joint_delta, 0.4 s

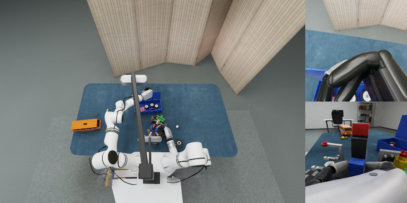R joints 4 -123 0 -75 -86 75 9, 276 -40 84, 29 95 -15, 96 -29 1, 31, tips -1 93 126, -16 121 152, -14 79 81, -30 80 71, -46 83 61. L joints -84 -104 38 -32 64 58 38, 613 44 186, 74 13 -66, 16 -99 -1, 26, tips 0 91 123, 21 117 147, 18 80 81, 34 81 71, 54 79 71. Camera -100 -13 1288, 48 0 -88, -2 -100 -1

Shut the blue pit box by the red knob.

R501503500498503496498469t500500500i500500500l500500500 L447583452202432581701493t500500500r500500500l500500500
